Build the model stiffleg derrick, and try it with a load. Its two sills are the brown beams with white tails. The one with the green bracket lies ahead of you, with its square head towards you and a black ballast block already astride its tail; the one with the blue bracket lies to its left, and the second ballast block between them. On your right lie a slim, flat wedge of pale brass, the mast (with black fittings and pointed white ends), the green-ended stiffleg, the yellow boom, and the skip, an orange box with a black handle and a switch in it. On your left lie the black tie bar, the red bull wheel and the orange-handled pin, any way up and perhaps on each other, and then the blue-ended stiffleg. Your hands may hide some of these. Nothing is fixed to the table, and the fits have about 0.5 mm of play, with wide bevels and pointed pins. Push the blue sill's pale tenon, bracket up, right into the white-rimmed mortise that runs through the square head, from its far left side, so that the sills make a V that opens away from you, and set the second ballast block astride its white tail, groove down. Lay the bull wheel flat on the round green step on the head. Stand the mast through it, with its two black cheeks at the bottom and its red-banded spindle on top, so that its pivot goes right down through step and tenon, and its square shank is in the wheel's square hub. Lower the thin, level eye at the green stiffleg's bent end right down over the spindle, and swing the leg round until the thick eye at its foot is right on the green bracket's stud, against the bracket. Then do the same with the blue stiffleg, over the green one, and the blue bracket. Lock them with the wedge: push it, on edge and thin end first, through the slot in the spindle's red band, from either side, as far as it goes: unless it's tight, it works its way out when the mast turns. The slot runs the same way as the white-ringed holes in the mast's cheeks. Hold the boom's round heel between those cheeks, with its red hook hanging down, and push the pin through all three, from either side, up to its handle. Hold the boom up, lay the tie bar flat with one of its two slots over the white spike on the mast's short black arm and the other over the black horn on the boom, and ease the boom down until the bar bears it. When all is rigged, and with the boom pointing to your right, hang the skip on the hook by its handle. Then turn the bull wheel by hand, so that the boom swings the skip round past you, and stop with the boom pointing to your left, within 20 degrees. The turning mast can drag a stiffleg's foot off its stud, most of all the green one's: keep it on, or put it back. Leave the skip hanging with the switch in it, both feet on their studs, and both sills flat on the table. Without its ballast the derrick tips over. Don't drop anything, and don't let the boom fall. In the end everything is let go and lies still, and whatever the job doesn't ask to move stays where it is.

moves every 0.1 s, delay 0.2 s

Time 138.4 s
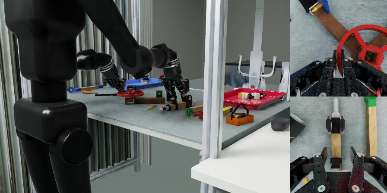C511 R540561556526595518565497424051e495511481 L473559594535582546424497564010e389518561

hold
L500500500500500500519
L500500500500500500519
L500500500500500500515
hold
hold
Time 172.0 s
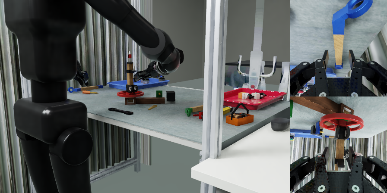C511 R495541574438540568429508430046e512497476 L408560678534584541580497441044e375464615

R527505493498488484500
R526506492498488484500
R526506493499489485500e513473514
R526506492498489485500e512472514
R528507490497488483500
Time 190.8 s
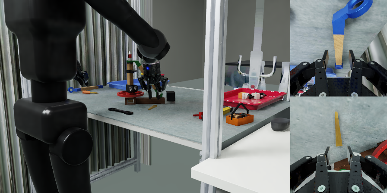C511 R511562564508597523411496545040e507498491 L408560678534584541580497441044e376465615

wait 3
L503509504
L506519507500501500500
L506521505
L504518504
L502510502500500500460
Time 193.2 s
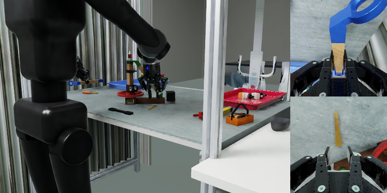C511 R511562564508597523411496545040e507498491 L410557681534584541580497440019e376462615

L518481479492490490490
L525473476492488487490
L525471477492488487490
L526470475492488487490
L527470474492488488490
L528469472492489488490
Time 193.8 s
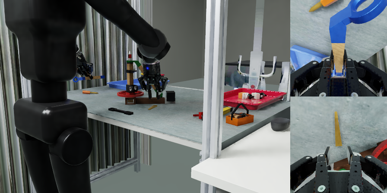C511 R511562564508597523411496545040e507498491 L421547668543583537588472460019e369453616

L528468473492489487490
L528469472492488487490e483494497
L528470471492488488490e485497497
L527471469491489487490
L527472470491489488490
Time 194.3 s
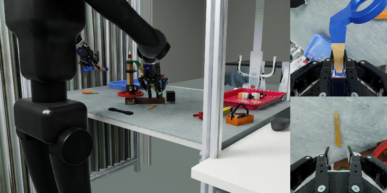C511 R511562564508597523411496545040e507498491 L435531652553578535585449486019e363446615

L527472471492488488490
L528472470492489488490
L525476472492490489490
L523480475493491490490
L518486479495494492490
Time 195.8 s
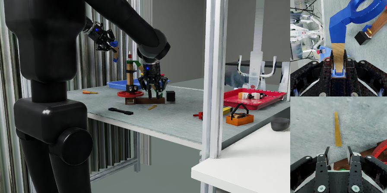C511 R511562564508597523411496545040e507498491 L466506618569558543537421548019e370454616

L517503477491489489490e519528496
L516506478491490488490e519532494
L513513480490489488490
L512516483490489489490
L510520486491490490490
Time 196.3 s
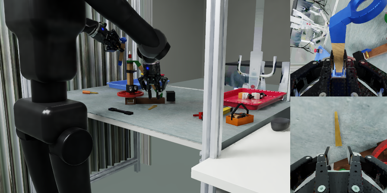C511 R511562564508597523411496545040e507498491 L474507608571549550507424565019e380465614

L507521490492491491490
L504518493494494494490
L503514495496495495490
L502511497496496495490
L502511497497497497490
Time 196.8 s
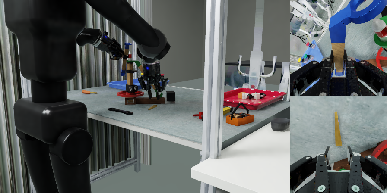C511 R511562564508597523411496545040e507498491 L478515604571545555486433573019e385478610

L501508498498497497490e497518491
L501507497498497497490e496519490
L500510498497497498490
L501508498497498498490
L501506499498498498490
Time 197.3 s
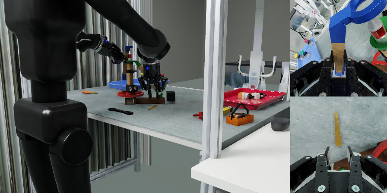C511 R511562564508597523411496545040e507498491 L478520603570544557478437575019e385485606

L501503499e497511493
Le497508495
hold
hold
hold
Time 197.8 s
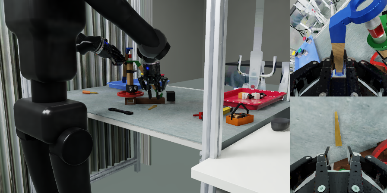C511 R511562564508597523411496545040e507498491 L478521603570543557476439576019e384488604

L501506499
L501512499
L500514499
L500512499e496513491
L500512499e496514490
L499513499
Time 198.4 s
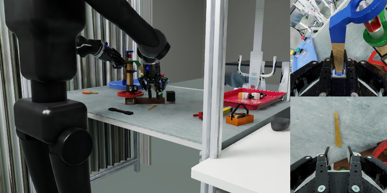C511 R511562564508597523411496545040e507498491 L479526603570543557476439575019e384491602

L500512499
L500506499
L500505499
L500505500
L500507499e498509493
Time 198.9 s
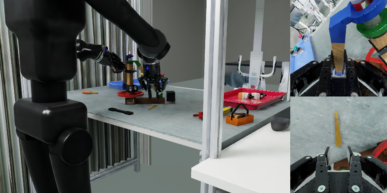C511 R511562564508597523411496545040e507498491 L479530603570543557476439576019e382495599

L500507499e498510492
L500508499
L500504499
hold
hold
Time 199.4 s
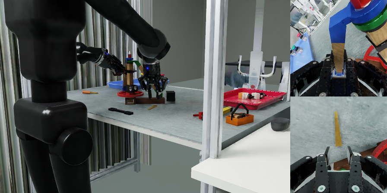C511 R511562564508597523411496545040e507498491 L478534603569544557476439576019e381497598

hold
L503500500501503500490
L505500501501507500490
L503500505501505500490
L501500507501502500490
L501500501
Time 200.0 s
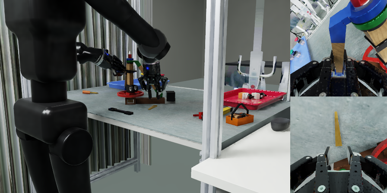C511 R511562564508597523411496545040e507498491 L480534603573543553480439576019e381496598

L500499497500501500490
L501499500
L501500505500502500490
L501500502
L501499497501501500490
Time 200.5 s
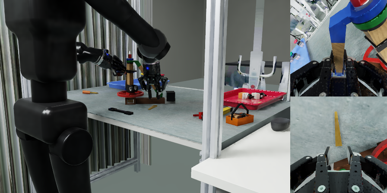C511 R511562564508597523411496545040e507498491 L481534603575543551483439577019e380496599

L501499500
L501500505500502500490
L501499502
L501499497500502500490
L501499496
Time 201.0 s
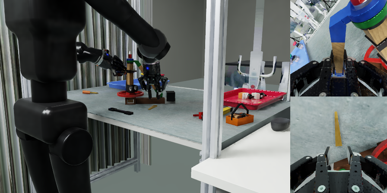C511 R511562564508597523411496545040e507498491 L481534604576543549484438577019e380495599

L503499499500504500490
L505499500500506500490
L505500501500507500490
L506500501500507499490
L506499500500507499490
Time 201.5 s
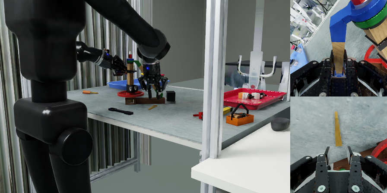C511 R511562564508597523411496545040e507498491 L482534604579543544490438578019e379494600

L506499500500507499490
L503499500500504499490
hold
hold
hold
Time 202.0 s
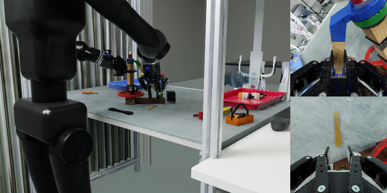C511 R511562564508597523411496545040e507498491 L484534603583541537496438579019e379492602

L500500501500500500522
L500500501500500500522
L500500501500500500518
hold
hold
hold
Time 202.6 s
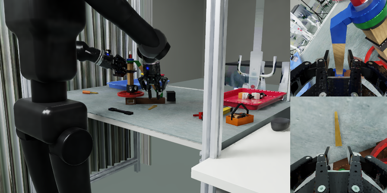C511 R511562564508597523411496545040e507498491 L484534604584541537496438579040e377492602

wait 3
L488494495
L476488490
L468496499497499503500
L466506510494497506500
L472506513495497505500
L475508514494497506500
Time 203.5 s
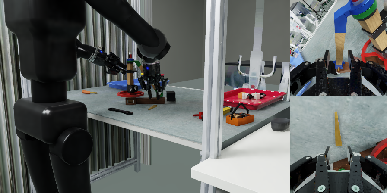C511 R511562564508597523411496545040e507498491 L473532604581546536497442581040e370488603

L474512518493497507500
L474512521493496507500
L473513522493496507500
L473512522493496507500e481492499
L472513522493496507500e483493498
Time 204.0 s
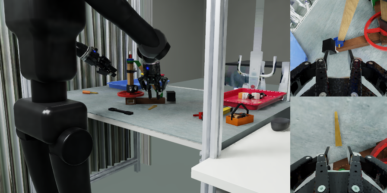C511 R511562564508597523411496545040e507498491 L460537612573560533498453588040e360482605

L472514521493496507500
L472513522493496507500
L473512521493496507500
L473512522493496507500
L473512522493496507500
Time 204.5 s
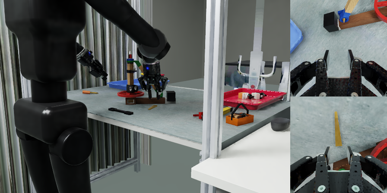C511 R511562564508597523411496545040e507498491 L446544623562573528498466594040e353478605

L474511522494496507500
L474511522494496507500
L474511522493496507500
L474511522493496507500
L474512522493496507500
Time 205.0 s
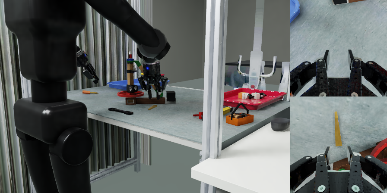C511 R511562564508597523411496545040e507498491 L432551633550584521495479598040e351474606

L473512521493496508500
L476512519494496507500
L487507512496498504500e503506499
L489507508496499503500e504506499
L488508508496498503500
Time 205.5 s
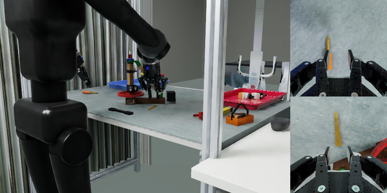C511 R511562564508597523411496545040e507498491 L420555643539591514491489599040e352473607

L488507508497498504500
L492505506497499503500
L493505505498499502500
L494504504498499502500
L495504502
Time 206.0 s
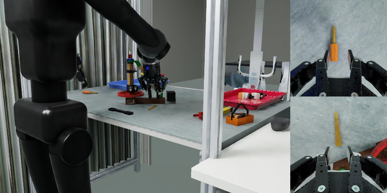C511 R511562564508597523411496545040e507498491 L415558647535593510488494599040e354474607

L496504503499500502500
L496504503498500502500
L496503503
L498502501499499501500
L500502499
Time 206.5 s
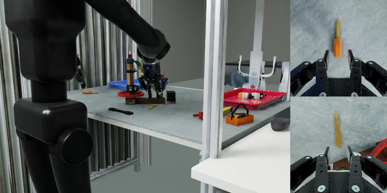C511 R511562564508597523411496545040e507498491 L412559649532594507488497599040e356475608

L501502499
hold
hold
hold
hold
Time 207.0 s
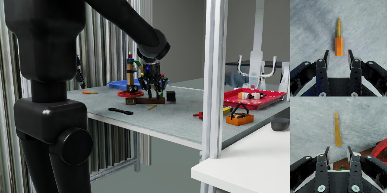C511 R511562564508597523411496545040e507498492 L412560649532595507487498599040e356475608

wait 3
R501511502
R502522504
R500523503
R499518502499501501500
R498510501499501501493e499498505
R497504500499500501493e502497503
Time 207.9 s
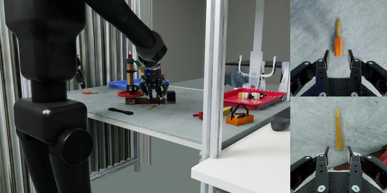C511 R513570565508597523411497546040e505499494 L412560649532595507487497599040e357475608

R501499500500499499485
R501500500500500500485
R500500500500500500485
R500500500500500500486
R499500501500500500488
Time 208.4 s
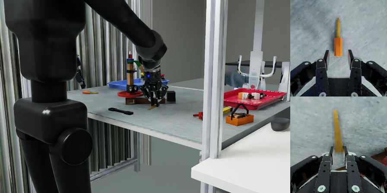C511 R512571565507597523411496546019e505499495 L412560649532595507487497599040e357475608

R500500500500500500489
R500500500500500500493
R500500500500500500493
R500490500500500500493
R500480500
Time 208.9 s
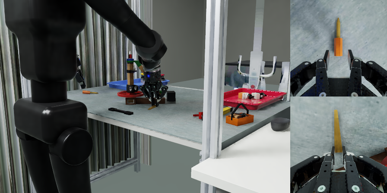C511 R512571565507597523411496546018e505498494 L412560649532595507487497599040e357475608

R502475501
R502475501
R502485501
R502495501e506493500
Re505494500
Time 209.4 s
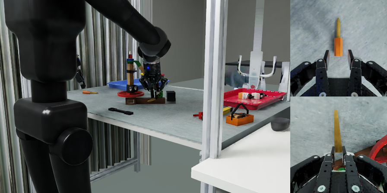C511 R511561566507597523411496545018e508496494 L412560649532595507487497599040e357475608

R503499499
hold
hold
hold
hold
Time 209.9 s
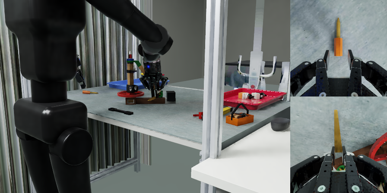C511 R512561565507597523411496546018e511494491 L412560649532595507487497599040e357475608

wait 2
R497492493505494496490
R494484486509488492490
R493485480510487491490
R493485480510487491490
R491486481509487492490
R491486483510487492490
R490487484510487491490
